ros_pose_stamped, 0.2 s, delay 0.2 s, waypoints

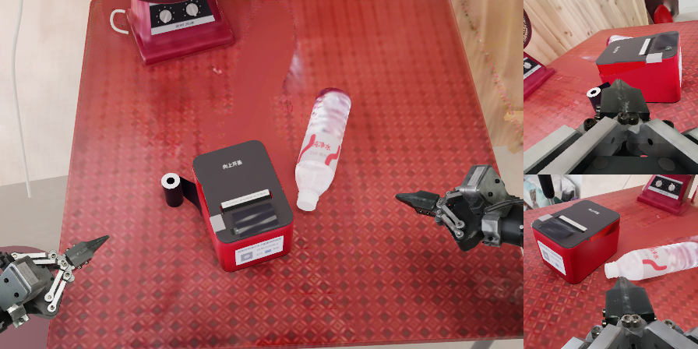R 537 -188 165, 54 71 -45, 84 -53 16, 0. L 502 204 154, 65 -74 -17, -75 -57 -33, 0. Camera 113 20 914, 53 -3 -85, -5 -100 0
right_pose: {position: {x: 0.5374, y: -0.1879, z: 0.1650}, orientation: {x: -0.724, y: -0.447, z: -0.488, w: 0.192}}
right_gripper: {position: 0.0000}
left_pose: {position: {x: 0.5020, y: 0.2042, z: 0.1541}, orientation: {x: 0.632, y: -0.432, z: 0.623, w: 0.162}}
left_gripper: {position: 0.0000}

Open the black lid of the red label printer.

right_pose: {position: {x: 0.5754, y: -0.1444, z: 0.1417}, orientation: {x: -0.651, y: -0.536, z: -0.486, w: 0.230}}
left_pose: {position: {x: 0.5303, y: 0.1705, z: 0.1328}, orientation: {x: 0.566, y: -0.524, z: 0.612, w: 0.176}}
